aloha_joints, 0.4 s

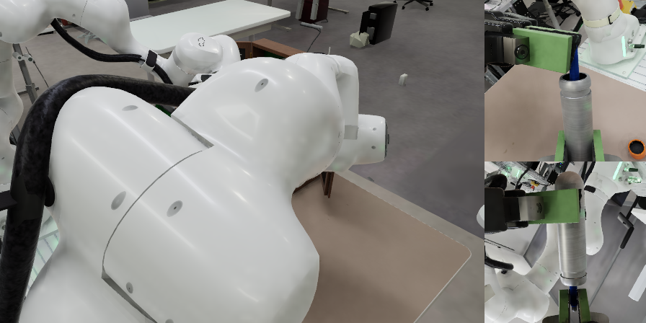R joints 56 -25 -48 -140 55 98 29, 333 -142 283, -38 88 -27, -72 -47 -51, 5. L joints -35 17 0 -102 -63 100 138, 368 -119 215, -57 -67 -47, -65 72 -24, 22. Camera -81 -697 720, 54 61 -58, 75 -66 0
[-0.603, 0.289, -0.005, -1.784, -1.093, 1.744, 2.406, 0.28, 0.983, -0.436, -0.830, -2.441, 0.956, 1.713, 0.514, 0.07]

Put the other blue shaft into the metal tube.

[-0.603, 0.289, -0.005, -1.784, -1.093, 1.744, 2.406, 0.00, 0.987, -0.434, -0.833, -2.437, 0.956, 1.709, 0.513, 0.29]
